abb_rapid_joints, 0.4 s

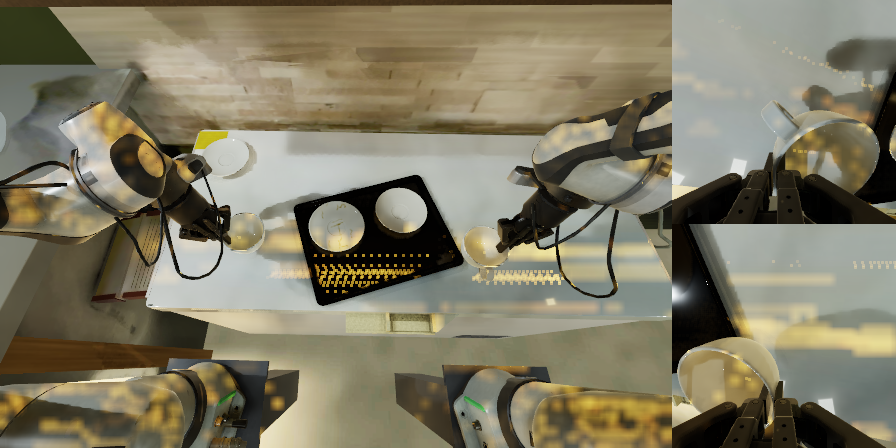R joints -3 2 -13 -151 11 134 -27, 333 -374 87, -26 21 -94, 1 -98 -22, 8. L joints 2 -2 4 -156 -24 138 5, 342 303 94, -17 -30 -94, 39 -90 21, 6. Camera 84 19 709, 44 2 -90, 2 -100 -1
T_ROB_R: MoveAbsJ [-2.9,1.9,-12.6,-151.0,10.6,133.7,-26.7], vmax, fine, tool0;
T_ROB_R: g_MoveTo 7.9;
T_ROB_L: MoveAbsJ [2.4,-2.5,4.3,-155.9,-23.7,138.0,4.7], vmax, fine, tool0;
T_ROB_L: g_MoveTo 5.7;

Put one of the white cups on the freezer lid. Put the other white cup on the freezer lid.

T_ROB_R: MoveAbsJ [-6.4,5.3,-15.6,-147.0,8.9,132.0,-33.3], vmax, fine, tool0;
T_ROB_R: g_MoveTo 0.0;
T_ROB_L: MoveAbsJ [7.3,-3.1,9.3,-156.5,-19.7,136.7,12.5], vmax, fine, tool0;
T_ROB_L: g_MoveTo 0.3;
